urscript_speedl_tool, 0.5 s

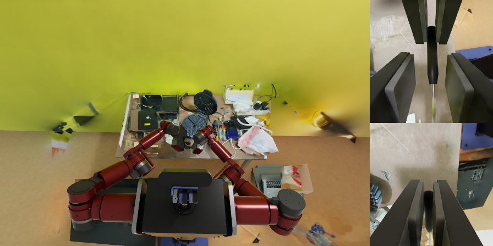R 68 1248 580, -27 96 5, -17 0 -99, 7. L 23 1242 589, 52 85 -9, -18 0 -98, 24. Camera 1342, 0 85 53, 100 0 0

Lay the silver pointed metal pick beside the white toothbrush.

speedl(in_tool([0.001, -0.001, 0.000, 0.00, 0.01, 0.01]), a=5) # right
rq_move(255) # right
speedl(in_tool([0.001, 0.000, 0.006, 0.00, 0.00, -0.01]), a=5) # left
rq_move(176) # left
